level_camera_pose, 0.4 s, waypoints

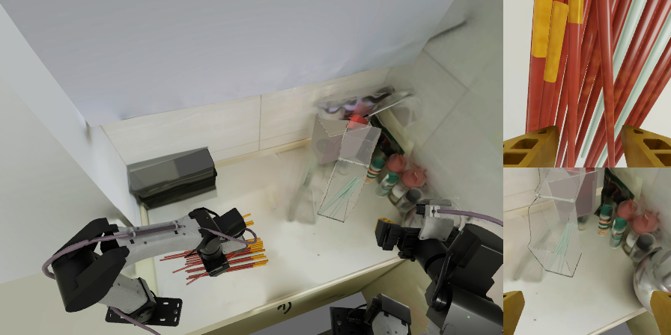R 353 595 253, 5 54 84, 100 1 -6, 94. L -105 853 249, 1 100 0, 45 0 -89, 46. Camera 875, 0 83 56, 100 0 0
R588649313505554584600501494094 L474713312501600500545500411046

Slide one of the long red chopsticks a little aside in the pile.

L473716311497600497544499410044
